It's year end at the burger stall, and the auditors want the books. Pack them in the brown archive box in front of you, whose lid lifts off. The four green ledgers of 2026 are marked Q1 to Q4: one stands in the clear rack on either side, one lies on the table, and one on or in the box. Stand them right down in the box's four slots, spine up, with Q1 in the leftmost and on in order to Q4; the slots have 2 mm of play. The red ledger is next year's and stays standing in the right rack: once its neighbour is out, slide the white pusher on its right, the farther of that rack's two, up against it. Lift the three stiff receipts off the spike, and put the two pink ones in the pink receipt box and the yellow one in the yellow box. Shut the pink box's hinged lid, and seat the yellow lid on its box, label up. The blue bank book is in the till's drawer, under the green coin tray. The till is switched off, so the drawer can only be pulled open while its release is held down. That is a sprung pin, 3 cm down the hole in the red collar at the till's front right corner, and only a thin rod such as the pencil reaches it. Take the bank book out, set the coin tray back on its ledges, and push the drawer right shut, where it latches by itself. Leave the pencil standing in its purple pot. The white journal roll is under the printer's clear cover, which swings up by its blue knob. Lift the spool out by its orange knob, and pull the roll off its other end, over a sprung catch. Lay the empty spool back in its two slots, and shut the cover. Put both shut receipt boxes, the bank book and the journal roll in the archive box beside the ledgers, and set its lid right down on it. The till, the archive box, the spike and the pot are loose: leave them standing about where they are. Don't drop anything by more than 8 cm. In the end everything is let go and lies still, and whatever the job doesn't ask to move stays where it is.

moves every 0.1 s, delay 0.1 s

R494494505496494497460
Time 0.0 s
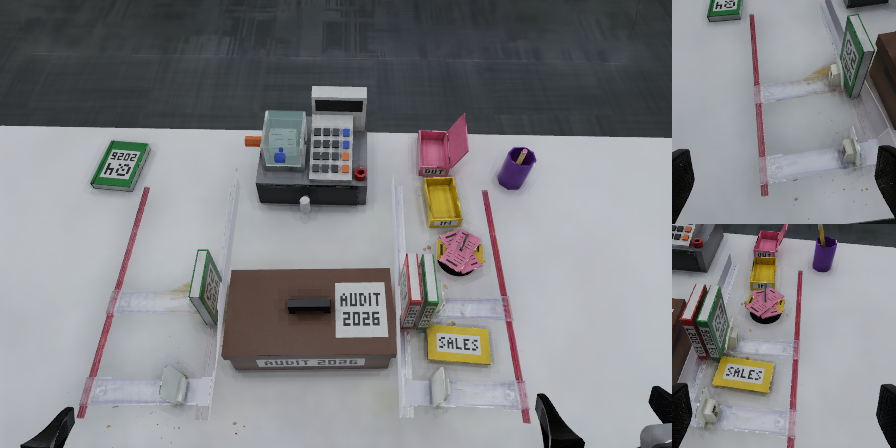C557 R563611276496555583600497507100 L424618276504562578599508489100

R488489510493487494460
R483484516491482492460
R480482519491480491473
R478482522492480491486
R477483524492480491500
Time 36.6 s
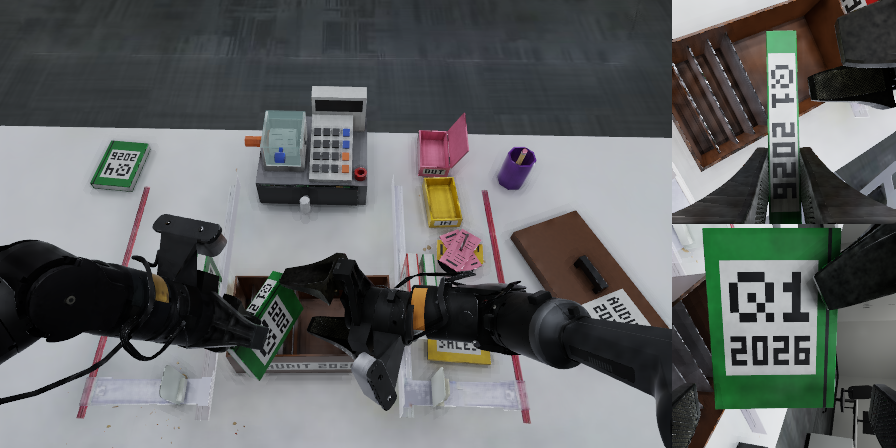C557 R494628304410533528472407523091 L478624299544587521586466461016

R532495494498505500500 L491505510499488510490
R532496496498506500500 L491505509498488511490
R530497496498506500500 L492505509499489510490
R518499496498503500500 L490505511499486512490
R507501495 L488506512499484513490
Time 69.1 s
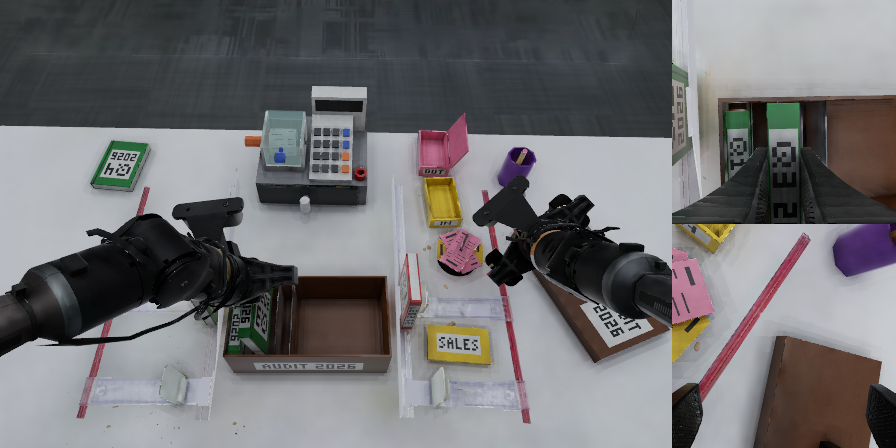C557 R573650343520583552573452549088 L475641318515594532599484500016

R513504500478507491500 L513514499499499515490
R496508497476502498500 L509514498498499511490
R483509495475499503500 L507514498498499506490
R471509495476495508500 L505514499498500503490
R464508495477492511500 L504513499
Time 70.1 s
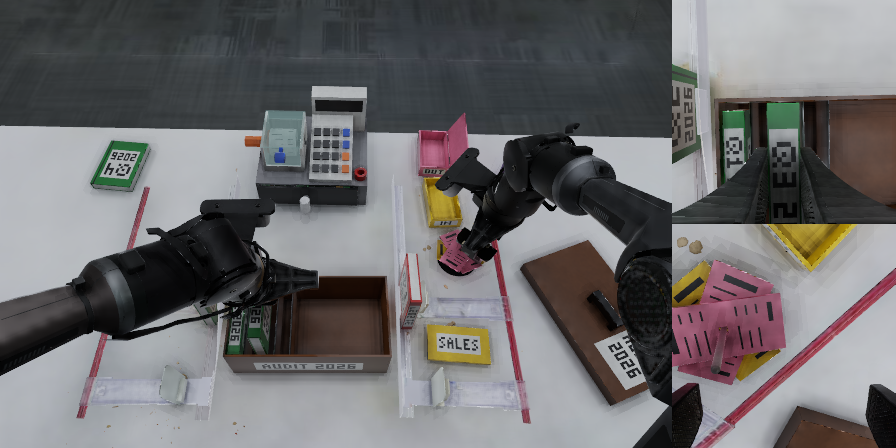C557 R561653345511599509568486572088 L477641318501595532600499500016

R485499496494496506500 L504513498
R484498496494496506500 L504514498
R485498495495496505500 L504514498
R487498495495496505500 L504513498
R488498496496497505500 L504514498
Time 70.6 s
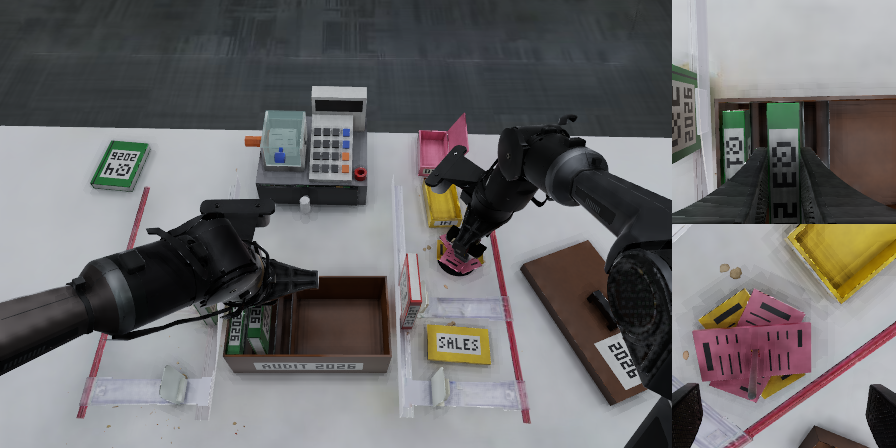C557 R556653346505600505564494577088 L477641318501595532600499500016

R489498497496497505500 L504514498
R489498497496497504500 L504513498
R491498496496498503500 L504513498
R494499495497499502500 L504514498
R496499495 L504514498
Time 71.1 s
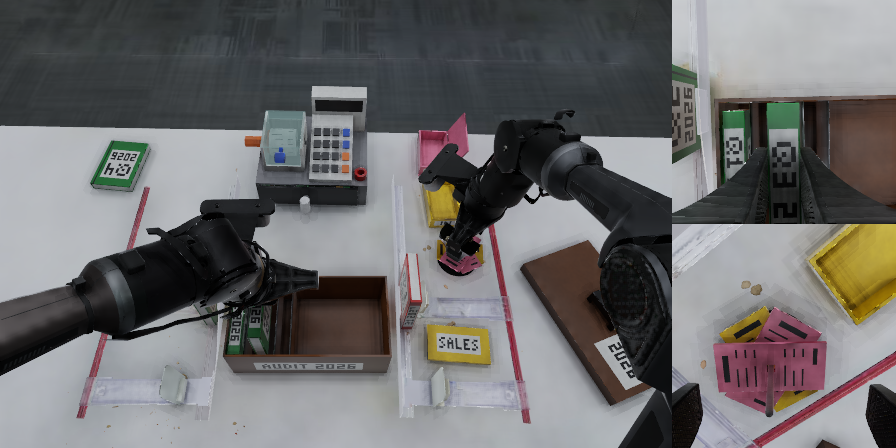C557 R552653346500600502561498579088 L477641318501595532600499500016

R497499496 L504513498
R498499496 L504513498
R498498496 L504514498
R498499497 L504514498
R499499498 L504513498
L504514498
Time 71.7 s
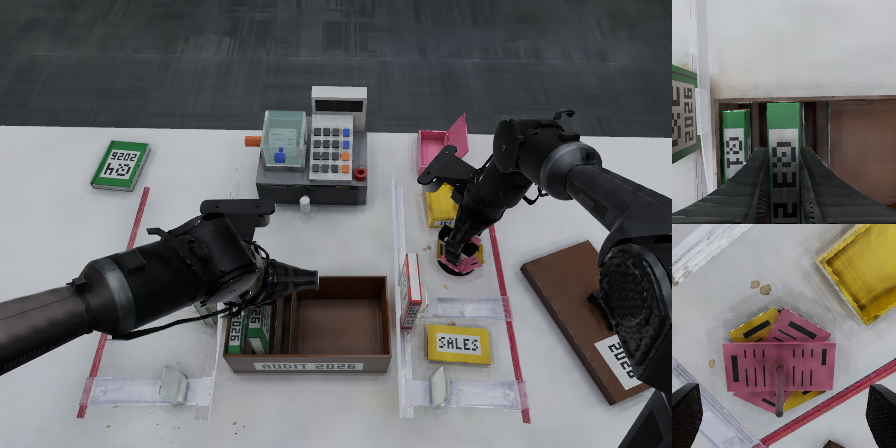C557 R552653345499600500561500579088 L477641318501595532600499500016

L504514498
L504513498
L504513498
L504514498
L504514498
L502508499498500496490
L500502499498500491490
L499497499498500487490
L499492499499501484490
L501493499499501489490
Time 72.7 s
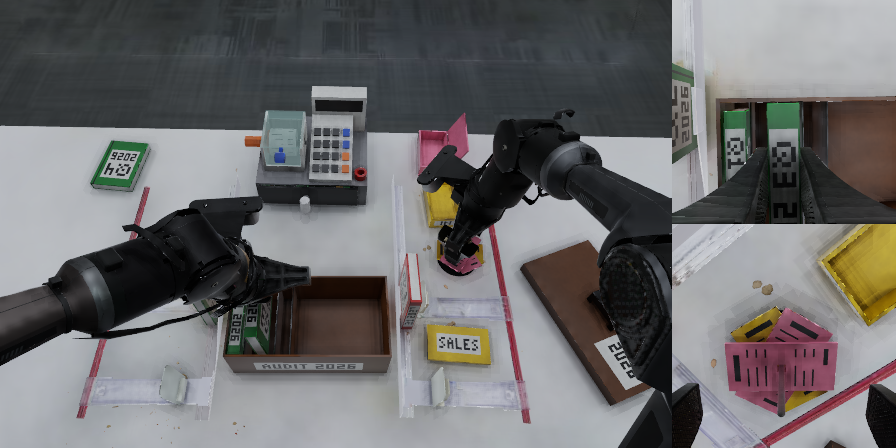C557 R552653345499600500561501579088 L476641318509595531600490501016

L504494499500501493490
L505494501501501497490
L505495502502501498490
L506495502502500498490
L506495502502500498490
L505495502
L504495502
L504495502
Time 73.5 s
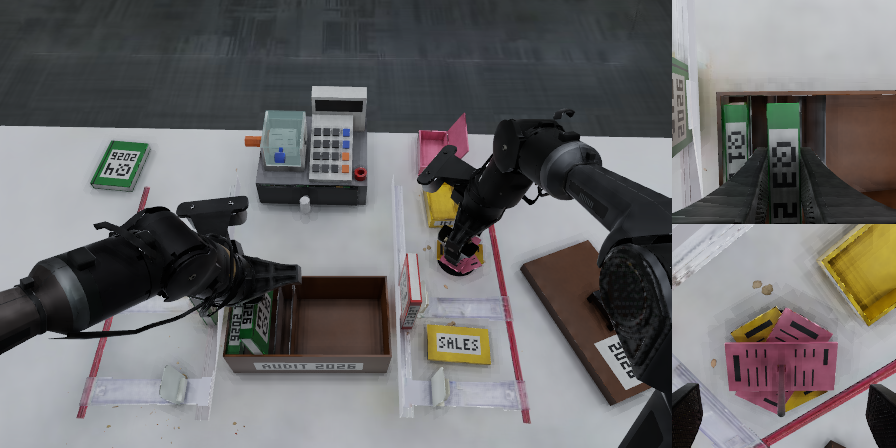C557 R552653345499600500561501579088 L475641318515595529599484501016

L503496502
L502497501
L501497502
L501498502
L501499501
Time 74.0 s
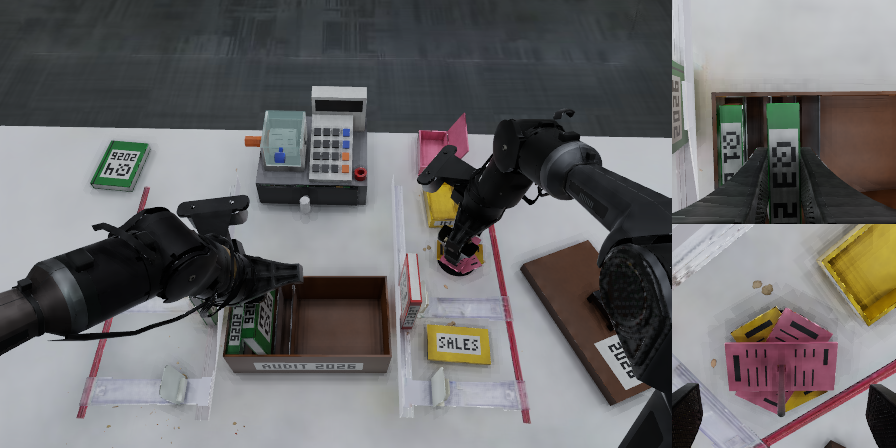C557 R552653345499600500561501579088 L476640318516594530599483501016

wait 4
R500511500 L501499500
R500523499 L502499500
R500528499
R500531499
R499525499
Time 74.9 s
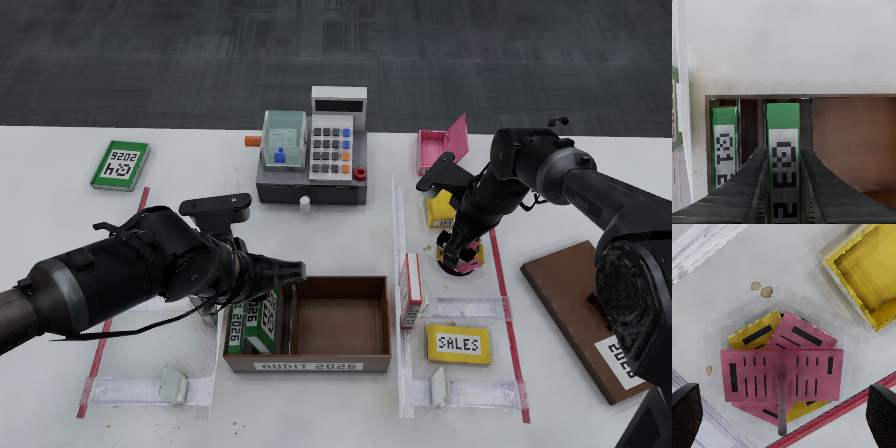C557 R552657344499600500561501579088 L477639318517594530598482501016

R499519499
R500515499 L500507500
R499513499 L500513500
R500511498 L500512500
R500510498 L499511499
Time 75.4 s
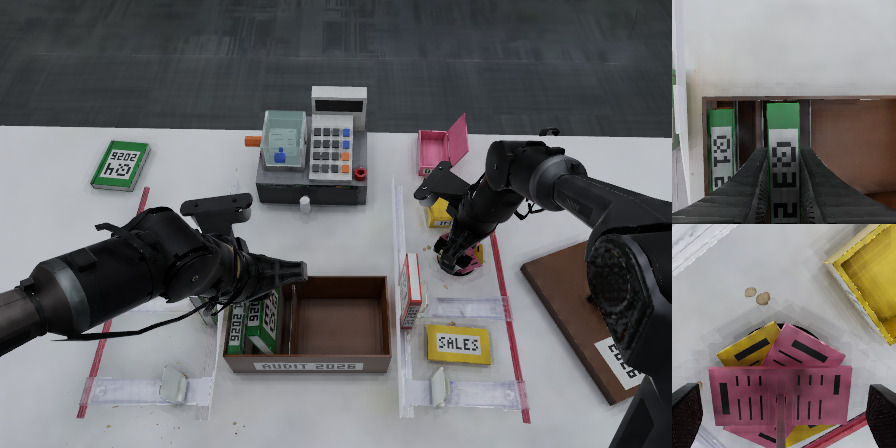C557 R552662345499600500561500579088 L477640318517594531598482501016

R500509498 L494509498
R500508498 L489509497
R500508498 L489508498
R500508498 L492505498
R500506498499500500475 L497506498499501505490
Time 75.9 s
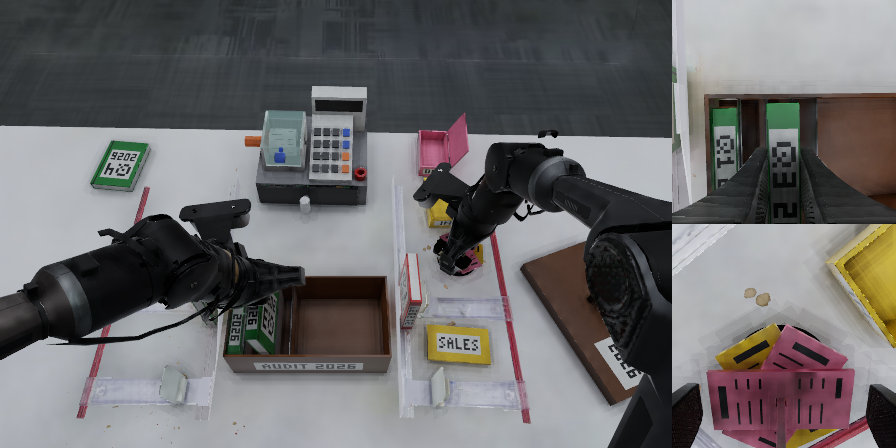C557 R552663344499600500561501579088 L476642318517594530598482501016

R500504499499499500475 L501507498499500509490
R499501499500499500486 L503507499499500511490
R500501500500500500492 L504508499499499511490
R500501499500500500492 L503509499499500510490
R500501499500500500492 L503509499499500509490
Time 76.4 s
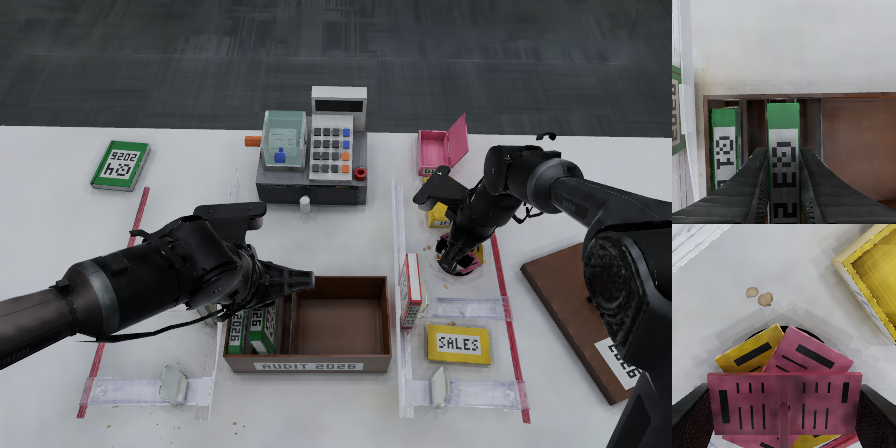C557 R552664344499600499561501580073 L478643318508595531600492500016

L503508499499500508490
L501506499499499505490
L500504499499499503490
L499504499
L499504499
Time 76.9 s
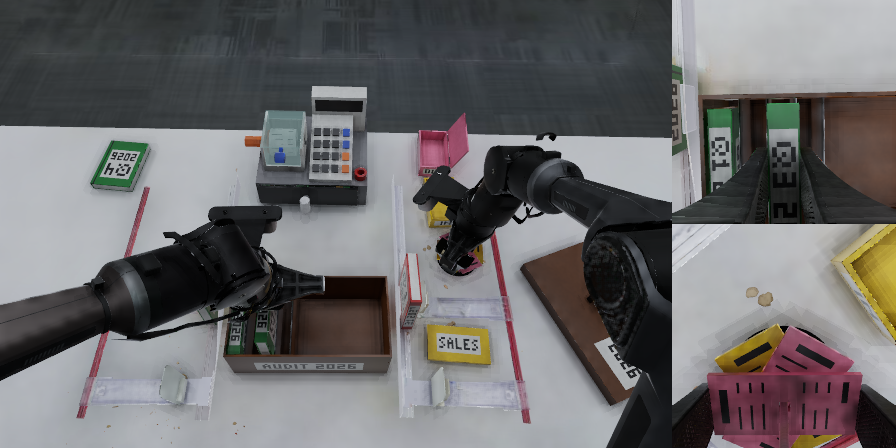C557 R552664344499600500561501579073 L479644318501595531600499500016

L499503499
L499503499
L499503499
L499502499
hold
R500491500
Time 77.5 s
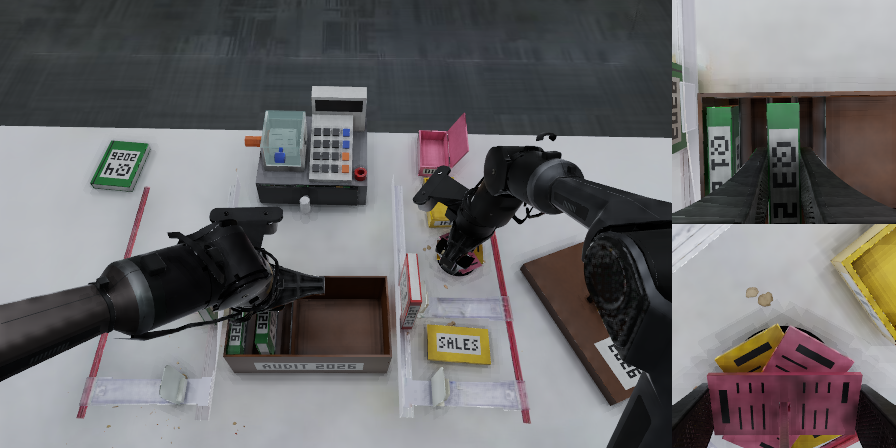C557 R552664344499600500561501579073 L479645318500595530600499501016

R500483499
R500475499
R500467500
R500462502
R500460502
R500461502
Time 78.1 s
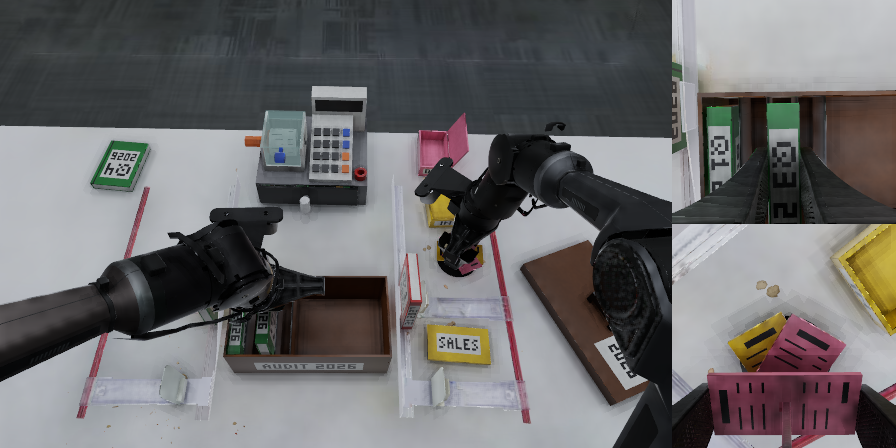C557 R551657344499600499560502580073 L479645318500595530600499501016

R501461502
R501461506502499499490
R501460510503498498490
R500467524506494497490
R499474535509490496490
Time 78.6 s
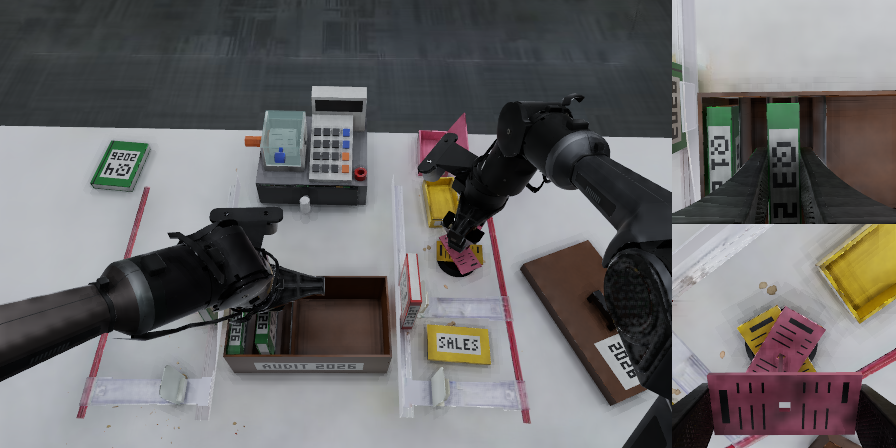C557 R551646346499600500559501581073 L479645318500595530600499501016

R499482534509490496490
R500490535508489496490
R500494539509488495490
R499494545510487495490
R498497547511487495490
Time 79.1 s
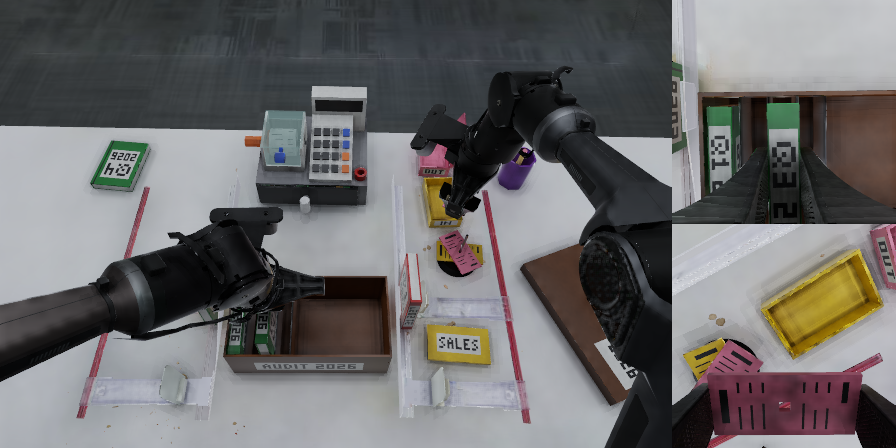C557 R549644361502599511545489588073 L479645318500595530600499501016

R498499548512487495490
R498500549512486495490
R500497535510490496490
R500496535510490496490
R499496539511490496490
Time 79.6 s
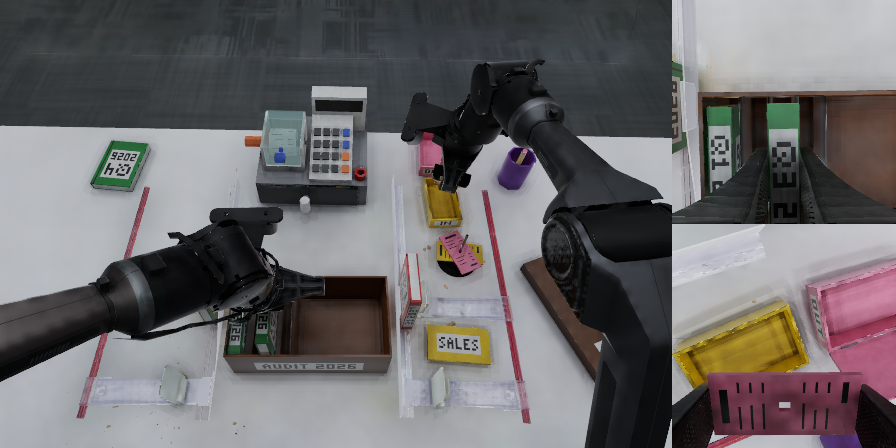C557 R548648375503598521531479593073 L479645318500595530600499501016

R499496543511489496490
R499495535509491497490
R500494529508492497490
R500493525508494497490
R501492523507494497490
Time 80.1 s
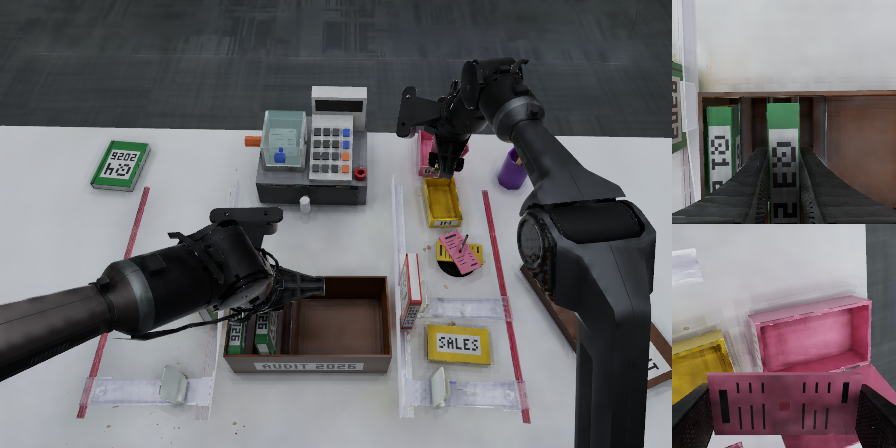C557 R547652388503595531518469593073 L479645318500595530600499501016

R501492521507495498490
R502490518506496498490
R501490515505497499490
R502489514505498499490
R502490512504498499490
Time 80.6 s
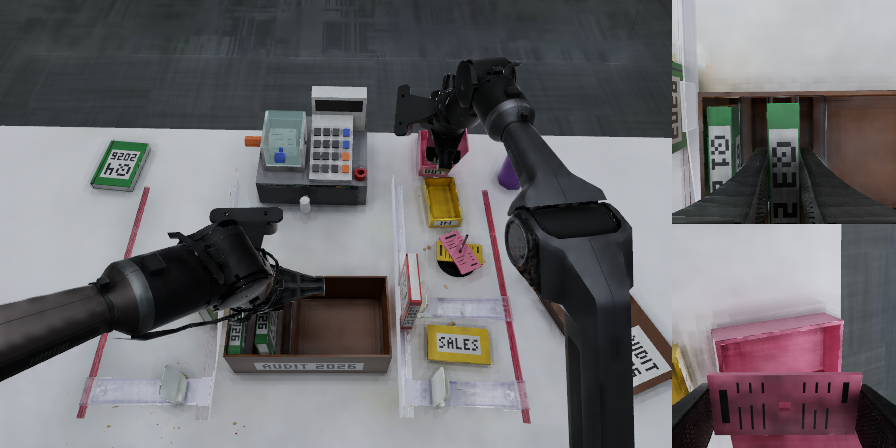C557 R546654394502593536511464593073 L479645318500595530600499501016

R502490511504498499490
R502490509503498499490
R503489506
R503489503
R503488502
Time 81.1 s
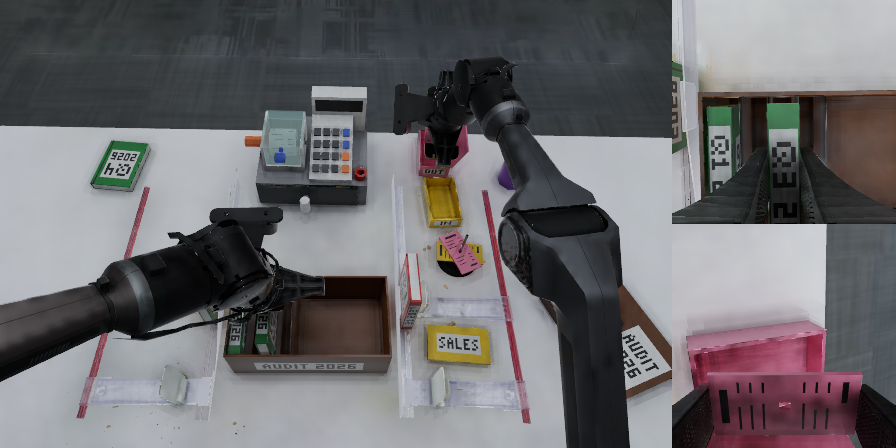C557 R546655397502592539508461592073 L479645318500595530600499501016

R503488502
R503488502
R503489501
R503491501
R503493501
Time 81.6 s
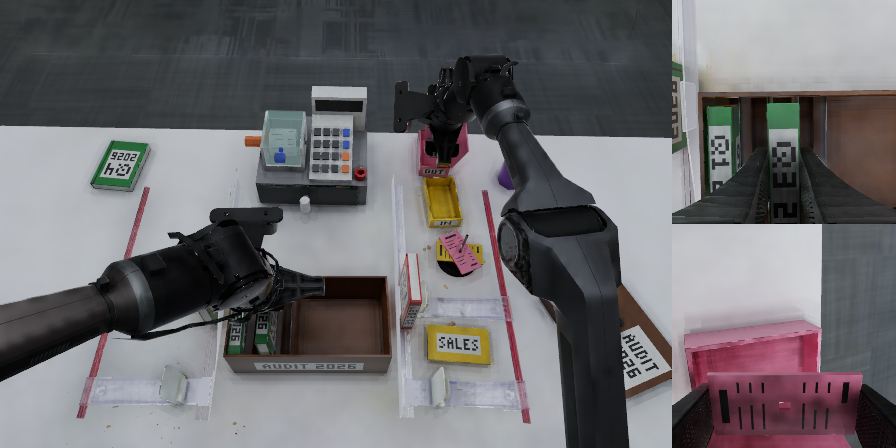C557 R546654398502592539507461592073 L479645318500595530600499501016

R503493501
R501495501
R500496500
R500497500
R500497500
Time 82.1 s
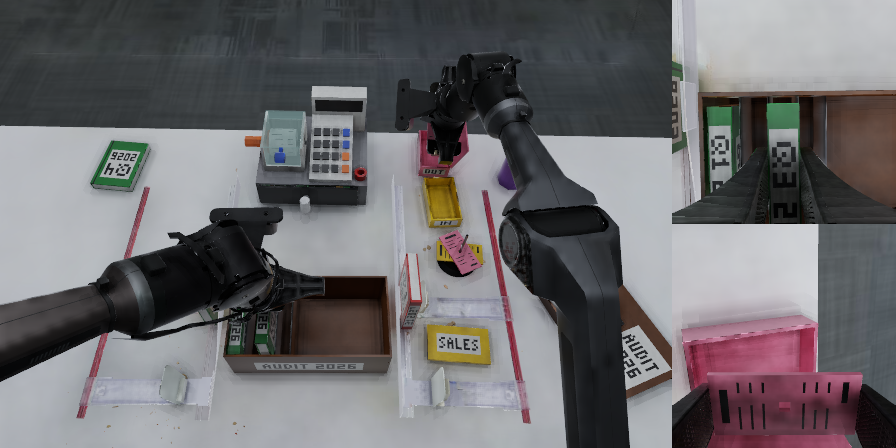C557 R546652398502592540508460591073 L479645318500595530600499501016

hold
hold
hold
hold
hold
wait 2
